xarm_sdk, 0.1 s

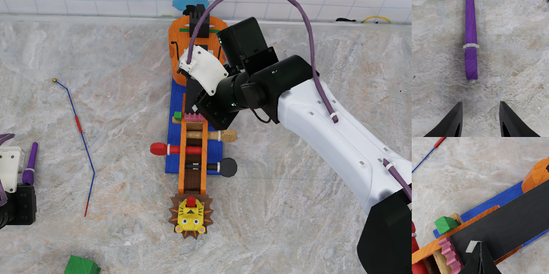R 432 6 152, 31 52 -80, 85 -52 0, 0. L 288 332 49, 53 -1 -85, 2 -100 3, 30. Camera 1 8 841, 47 -2 -88, 1 -100 2
right.set_servo_cartesian([431.8, 6.3, 152.2, -179.9, -37.2, 58.7])
right.set_gripper_position(0)
left.set_servo_cartesian([288.3, 332.0, 48.6, 178.2, -32.0, 2.1])
left.set_gripper_position(279)

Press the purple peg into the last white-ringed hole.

right.set_servo_cartesian([417.9, -5.2, 128.4, -178.9, -35.0, 57.9])
left.set_servo_cartesian([296.3, 338.4, 66.0, 179.8, -36.1, 3.6])
left.set_gripper_position(284)
